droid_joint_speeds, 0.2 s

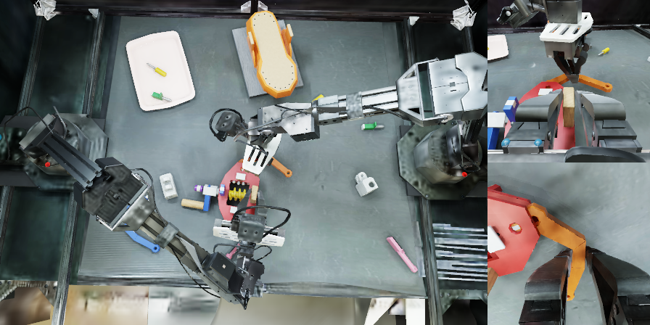R joints 0 24 2 0 64 24, -6 -34 36, 0 -2 -100, 92 -40 1, 13. L joints -35 53 -31 64 108 -123, -111 -5 86, 96 -13 -26, -13 -99 1, 14. Camera -284 22 937, 28 0 -96, 2 -100 1

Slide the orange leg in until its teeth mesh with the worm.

[0.01, 0.00, 0.01, 0.00, -0.01, 0.01, 1.00, 0.00, 0.00, 0.00, 0.00, 0.00, 0.00, 1.00]
